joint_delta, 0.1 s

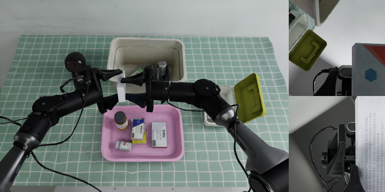R joints 26 94 -74 91 54 15, 309 54 329, 14 98 -14, -50 -5 -87, 48. L joints -11 76 -57 -86 44 -19, 338 77 307, 53 -81 -25, 51 7 86, 74. Camera 5 -3 862, 46 0 -89, 0 -100 0

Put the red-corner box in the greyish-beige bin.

R501501500499500499494 L500500500500500500464
